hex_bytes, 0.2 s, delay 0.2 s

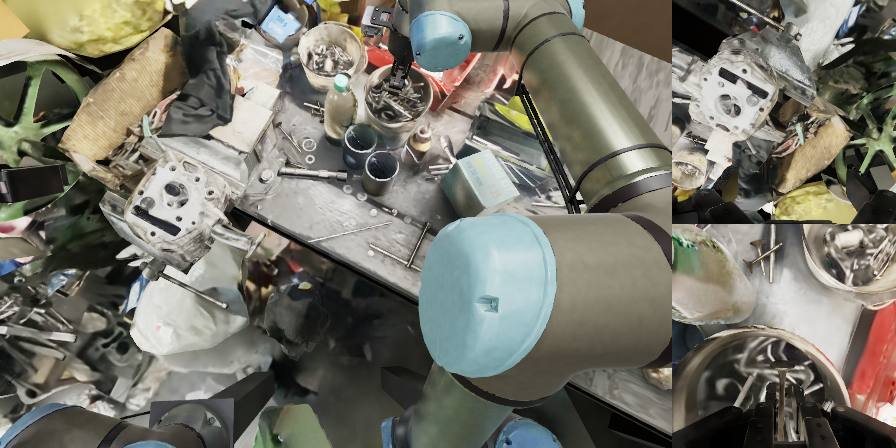R 148 678 500, 0 100 0, 28 0 96, 16. L -329 389 163, -2 87 49, -100 1 -6, 87. Camera 815, 3 96 28, 100 -3 0

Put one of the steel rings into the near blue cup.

82F7BA6777EE7D476ED12800800800800800800000
